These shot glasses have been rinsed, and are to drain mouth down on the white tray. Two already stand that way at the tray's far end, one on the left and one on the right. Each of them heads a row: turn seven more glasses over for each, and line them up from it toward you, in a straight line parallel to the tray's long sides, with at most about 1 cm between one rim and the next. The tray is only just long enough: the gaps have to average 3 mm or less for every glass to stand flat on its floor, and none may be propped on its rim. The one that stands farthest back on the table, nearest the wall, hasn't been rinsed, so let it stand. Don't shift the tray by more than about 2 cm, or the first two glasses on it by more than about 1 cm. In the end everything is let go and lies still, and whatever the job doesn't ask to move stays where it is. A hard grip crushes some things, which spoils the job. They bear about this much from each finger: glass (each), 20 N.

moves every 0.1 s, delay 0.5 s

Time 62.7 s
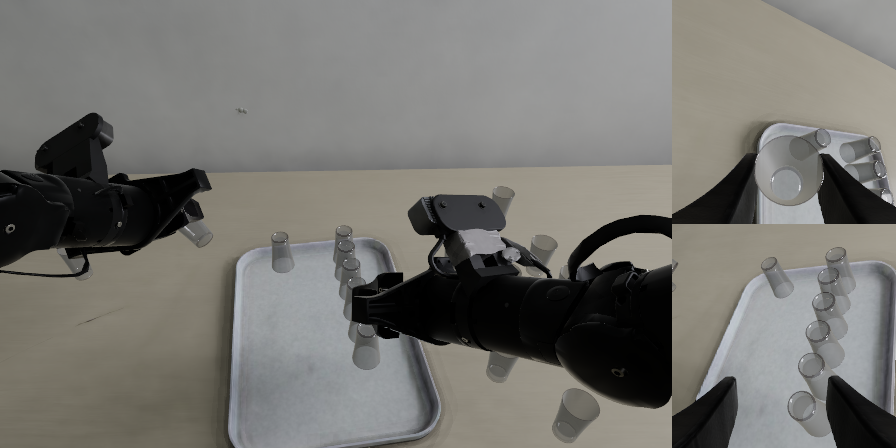C539 R504585326447556563584542534050 L458580348527561575588453507032

R484490514490506522500 L524496486497497478500
R484491513490506522500 L523497487498498479500
R483492510490506522500 L521499489497497478500
R483493509489506522500 L521501489496498478500
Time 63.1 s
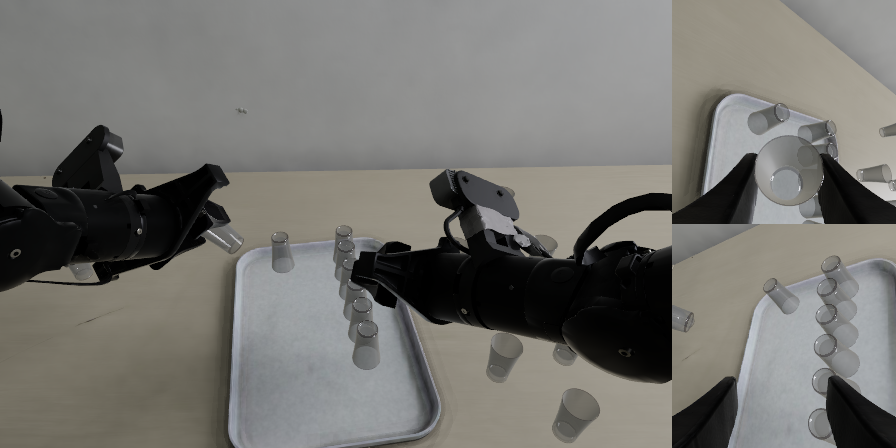C539 R503580331442551564576563518050 L469579343537557573576436511032

R484493507489506522500 L519504491495497478500
R484493506489506523500 L518505492495497478500
R485492505490507523500 L516505493495497479500
R486492504490507522500 L514505494496497480500
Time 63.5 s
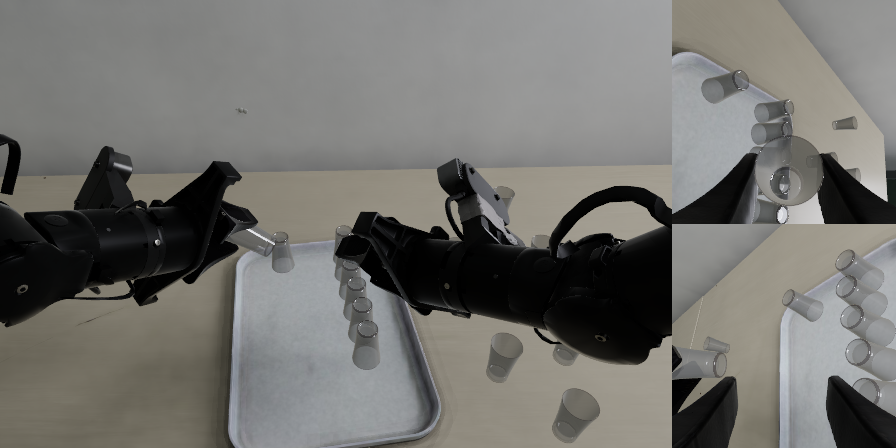C539 R499578335436544563559580503050 L478576339548548574557419515032

R490493504494506516500 L509504495497498486500
R491494503494505514500 L507504496497498488500
R492495503495505513500 L507505497497498488500
R492496502494505513500 L507506497496498488500
